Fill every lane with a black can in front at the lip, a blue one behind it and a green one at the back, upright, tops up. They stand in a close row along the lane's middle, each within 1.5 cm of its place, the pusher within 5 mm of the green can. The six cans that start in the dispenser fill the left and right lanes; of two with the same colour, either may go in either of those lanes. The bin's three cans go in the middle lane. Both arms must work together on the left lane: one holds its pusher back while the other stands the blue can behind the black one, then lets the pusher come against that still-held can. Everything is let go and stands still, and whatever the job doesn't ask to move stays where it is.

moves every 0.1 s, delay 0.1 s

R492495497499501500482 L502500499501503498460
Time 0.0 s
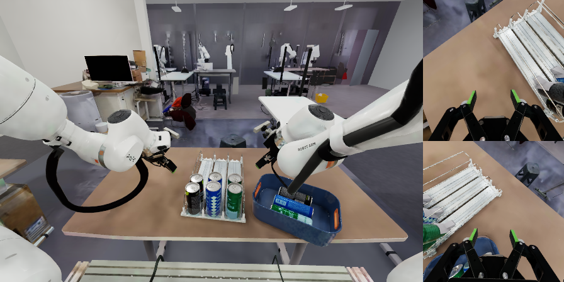C528 R559611404480582553580482558084e607506276 L453619405519587546581513443085e401507285

R484490494497503500482 L503500497501506496460
R475484491495504500485 L504501495501509493460
R473481491495505499500 L504500494502510492460
R477485492496504499500 L505499495502509493460
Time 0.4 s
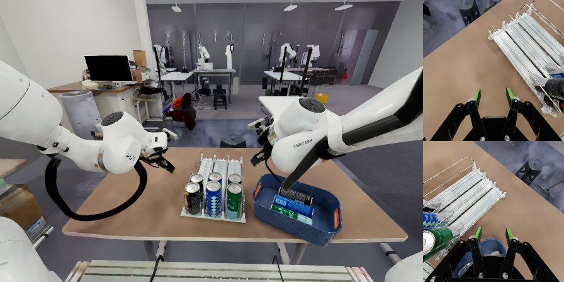C528 R551607401481585550582486555066e606506274 L454619404528585545576509435061e396508287

R476489492496504499500 L505500495502509493464
R474490491495505500500 L505499496502509493473
R470489490495505500500 L504500495501509492481
R470492491495505499500 L504500495502510493490
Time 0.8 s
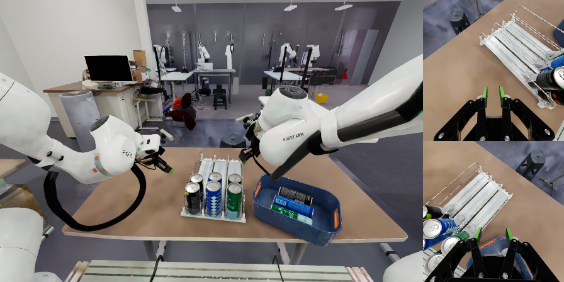C528 R539602396484588545585489551066e603506272 L456619402542580542567503426026e384510291

R471497491495505499500 L505499496502511492500
R469498491495505500500 L505501495502510492500
R469498491495505500500 L505501495502509492500
R469499491495505499500 L505500495502510493500
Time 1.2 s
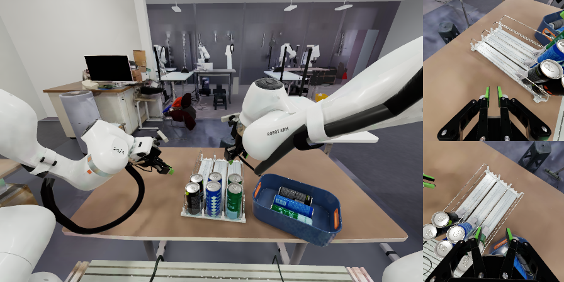C528 R528600392487591540588492546066e600506275 L458619400555575537557499418020e370515296

R468500491495504499500 L505500496502510493500
R469499492495504500500 L505500496501510493500
R469499491495505500500 L505500496502510493500
R468499490495505499500 L505499496502509493500
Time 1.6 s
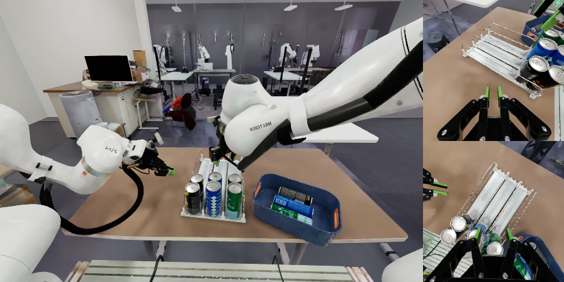C528 R515600388489594534591495541066e597506281 L460619397567568531545496411020e357522300

R468500490495505499500 L505500495502509492500
R468500491495505500500 L505500495502511492500
R469500491495504500500 L505500496501510493500e483518507
R472499492496503500500 L504500497501510493500e486517507
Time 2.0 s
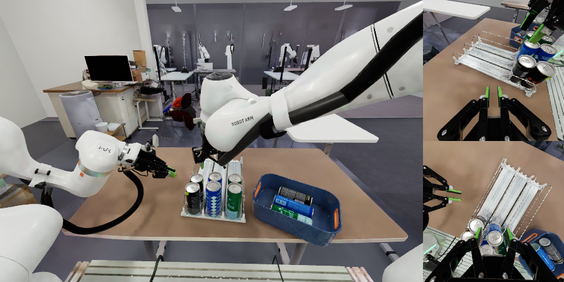C528 R499601383492596526594499534066e593508291 L462619395578558521529495404020e346533303

R477498493497503499500 L506500496502509494500
R481499494497503499500 L505500497502508493500
R486500496498502500500 L502500498501506495500
R489499498498502500500 L503500497501508494500
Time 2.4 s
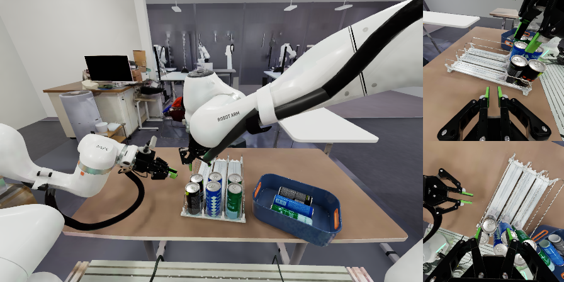C528 R490600379493597522595500530066e590509298 L464619393585551512517495402020e340540306

R491500497 L505499496502510494500
R490499497 L505500497502509493500
R495500500 L504501497502509493500
L505500494502511492500
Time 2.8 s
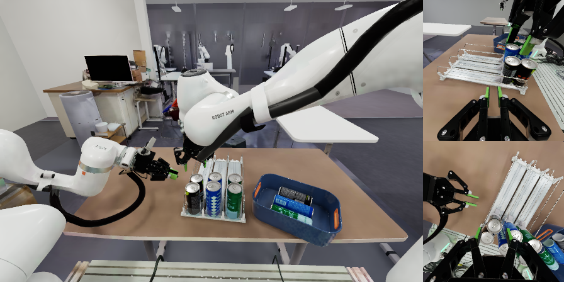C528 R487600378494598520596500529066e588510301 L465619391590543502504496400020e337546309

L504500496501509493500
L503501498501508495500
L504501496502508495500
L503500498501506495500
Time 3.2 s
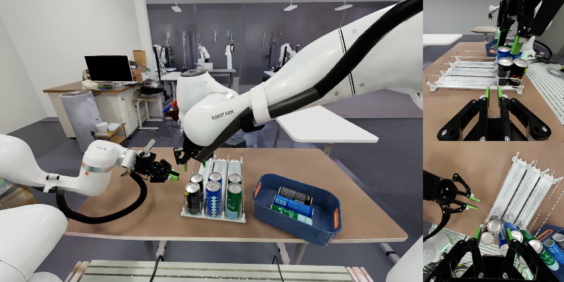C528 R486600379494598521596500529066e588511302 L467619389593535492492498400020e334552312

L502500500500504497500
hold
hold
hold
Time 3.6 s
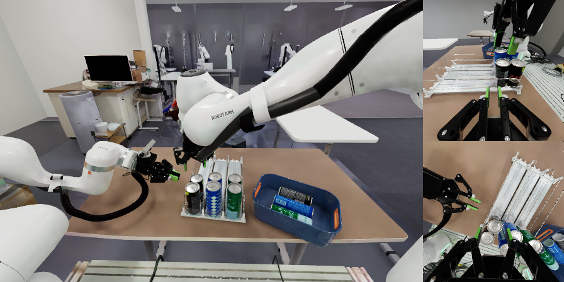C528 R486600379494598521596500529066e588511302 L468619388594531486485500401020e333556315

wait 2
R501510498
R502519496
R501531497
R500534500
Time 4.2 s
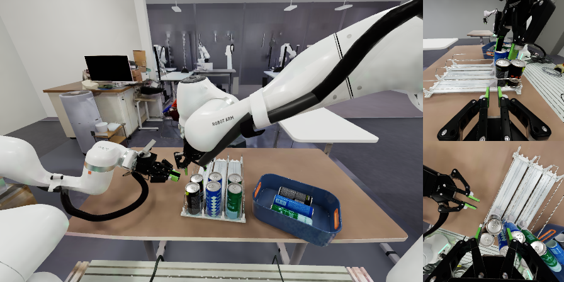C528 R487606377494598520596500529066e588511303 L468619388594531486485500401020e334556315

R500527502
R500517502
R500505501500500500460
R500502500500499500460
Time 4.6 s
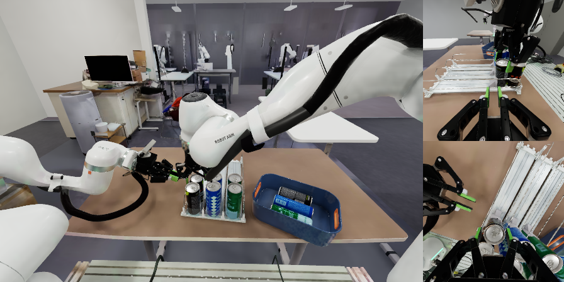C528 R487615378494598520596500529066e587512306 L468619388594531486485500401020e334556315

R500500501500500501460 L508507498500500496500
R500500500500500501460 L516514496500500493500
R500500500500500501460 L522518496499500492500
R500500500500500500460 L520514497499500494500
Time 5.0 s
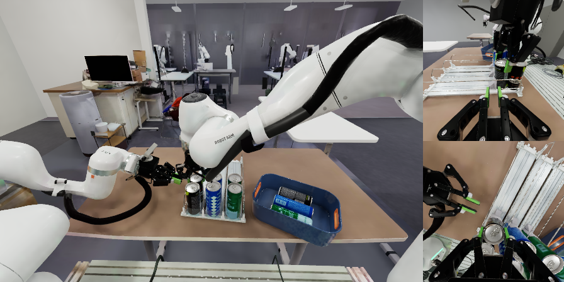C528 R487616378494598520596500529054e587512306 L470622387595527485484500401020e333560317

L514508499500500496500
R503499500 L512504500
R506497501 L511503500
R507497501 L509501500
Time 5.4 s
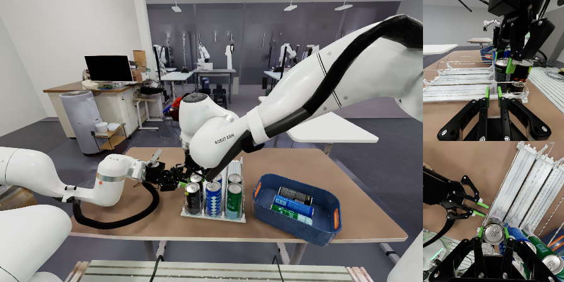C528 R487616378494598520596500529054e587512306 L478626386596521484484500401020e333568324

R505497501 L507500500
R503498501 L506499500
R502499501 L506499500
R502499501 L508500499
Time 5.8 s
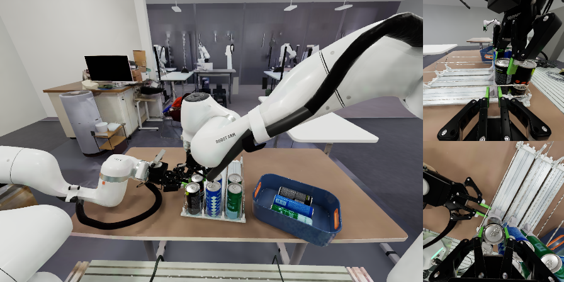C528 R488615378493598520596501529054e587512305 L481626385596521484484500401020e334569326

R502499501 L508500499
R502499501 L506500500
L503499500500500499480
L501500501500500500480
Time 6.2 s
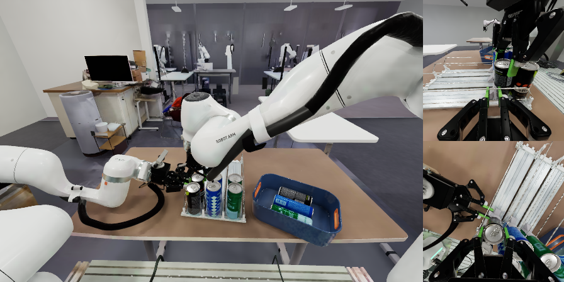C528 R488615378494598520596500529054e587512305 L483626385596521484484500401019e335569328

L500500501500500500482
L500500502500500500491
R498500498
hold
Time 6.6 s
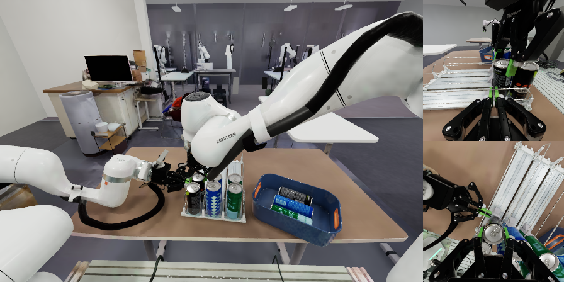C528 R489615378494598520596500529054e587512305 L483626385596521484484500401005e335569328

hold
hold
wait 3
L501500506500500499514
L503500512500500500508
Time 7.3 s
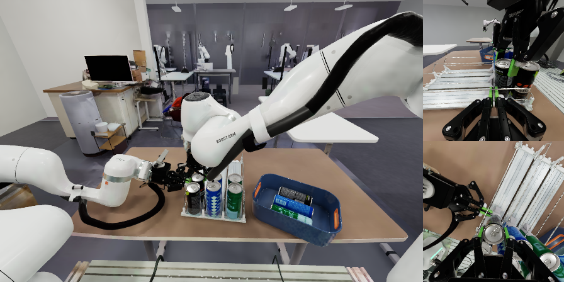C528 R489615378494598520596500529054e587512305 L483626385596521484484500401005e335569329

R499491501 L506500519500500500507
R498482503 L509500520
R498470503 L508500515
R499465501 L505500510
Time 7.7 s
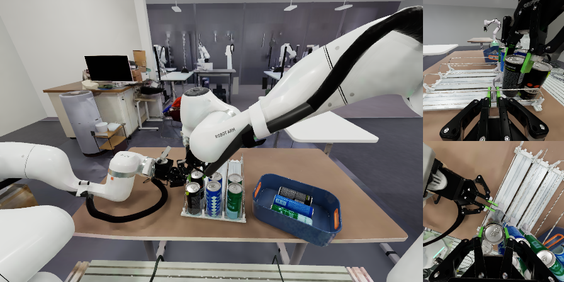C528 R488610379493598520596500529054e588511304 L485626392596522484484500401013e338570333

R500475500 L501500504
R501475499
R500475500
R501470500
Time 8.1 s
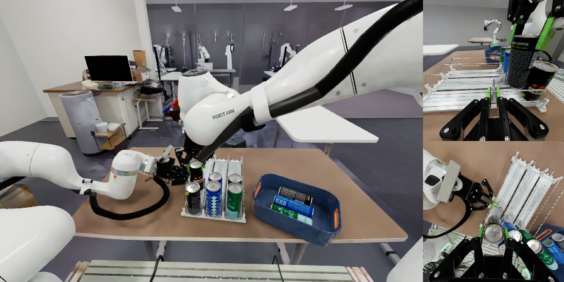C528 R487600379494598520596500529054e589510301 L486626394596521484484500401013e339570335

R502482499
R501489500
R500489501
R500485501
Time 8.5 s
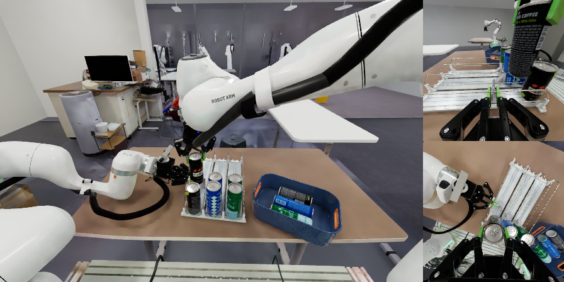C528 R487591379494598520596500529054e589510299 L486626394596521484484500401013e339570335

R501487500
R501491499
R501494500
R501494500
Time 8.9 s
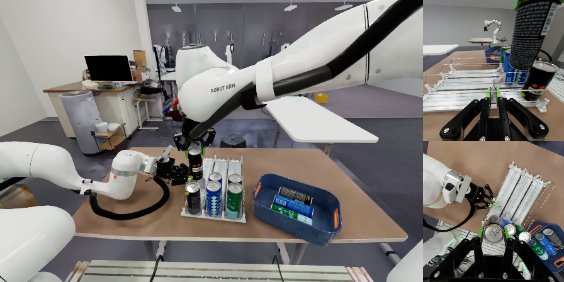C528 R487586379494598520596500529054e589510298 L486626394596521484484500401013e339570335

R501493500
R501492500
R501493500
R501496500
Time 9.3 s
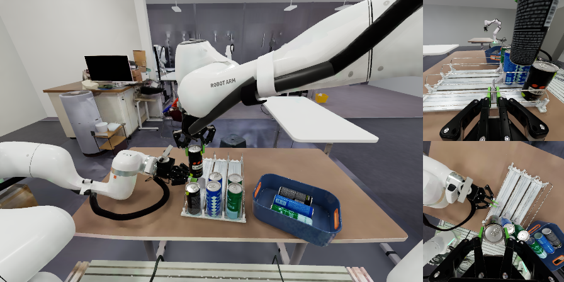C528 R487583379494598520596500529054e590509298 L486626394596521484484500401013e339570335

hold
hold
hold
hold
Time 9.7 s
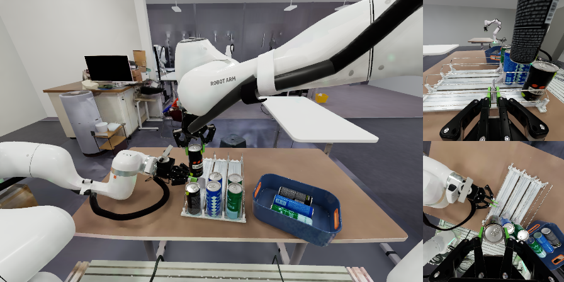C528 R487583379494598520596500529054e590509298 L486626394596521484484500401013e339570335

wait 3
R493500491
R486500482
R480500473
R479500474
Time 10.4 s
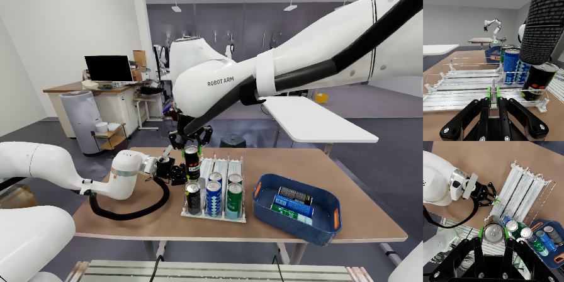C528 R484583373494598520596500529054e589509297 L486626394596521484484500401013e339570335

R481501478
R481501478
R480500476
R480499475
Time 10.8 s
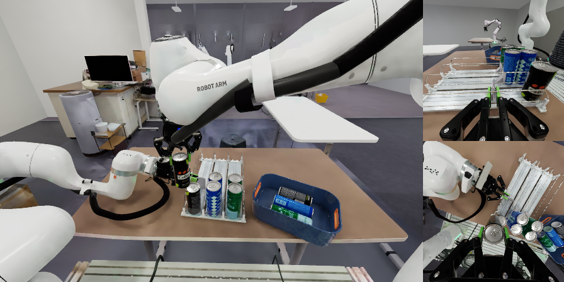C528 R475583363494598520596500529054e587510297 L486626394596521484484500401013e339570335

R480506476
R481512478
R482514481
R489521490
